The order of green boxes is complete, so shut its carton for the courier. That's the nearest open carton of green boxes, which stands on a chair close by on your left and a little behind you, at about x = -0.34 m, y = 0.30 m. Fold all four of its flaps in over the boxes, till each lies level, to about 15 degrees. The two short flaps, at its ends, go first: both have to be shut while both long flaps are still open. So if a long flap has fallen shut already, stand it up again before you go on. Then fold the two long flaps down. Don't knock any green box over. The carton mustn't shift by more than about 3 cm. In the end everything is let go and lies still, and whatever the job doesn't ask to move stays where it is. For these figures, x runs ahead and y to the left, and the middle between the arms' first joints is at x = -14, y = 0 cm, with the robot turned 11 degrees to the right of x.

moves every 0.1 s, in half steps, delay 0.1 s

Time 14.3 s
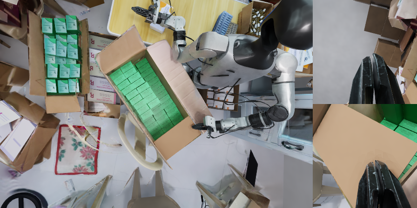C599 R575686211417555488515542590000e642629235 L495678350401493512496597526000e557678307

R569452506514518517500 L474534464526440471500
R611472511509516514500 L487536445524442476500
R634494527507518510500 L494530435521444481500
R652512536501516504500 L502522426517450488500
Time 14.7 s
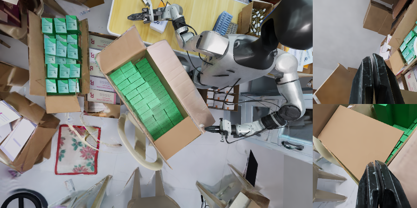C599 R595681212413550498519537591000e654629238 L492687340403509476501594534000e561676319

R649516545496514501500 L507518429517454493500
R635528548490508495500 L510502444516462499500
R616538549489506491500 L509488462518468503500
R587554542489502487500 L511474474517472507500
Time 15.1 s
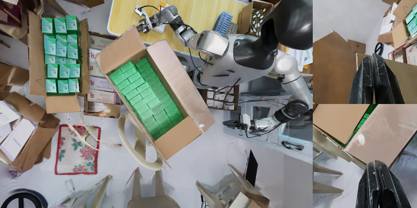C599 R620687219415553500524539589000e665633245 L493691326413515452496593536000e562675321

R565566532489498487500 L512466477518472509500
R533588519491492484500 L514462479518470511500
R513602507489490485500 L517460480521468512500
R484598495488486487500 L519456479521468514500
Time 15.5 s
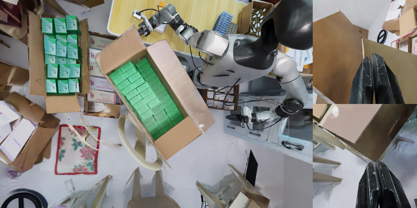C599 R627702224420560495526542587000e667639247 L495688319422515439486591539000e563673324

R472586486488484489500 L518456478522468516500
R450556488493486498500 L519456479524468516500
R439536492495488506500 L519458481524468516500e510472539
R447514498499490511500 L517460480526470517500
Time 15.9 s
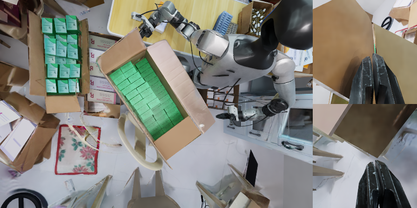C599 R619713221422561485521547586000e662647246 L499685314434518427475586543000e564671327

R458506505503492510500 L514460479525470519500
R478500505502494508500 L511464474527472519500
R489500504 L508468472529472518500
R494498502 L505474469531474518500
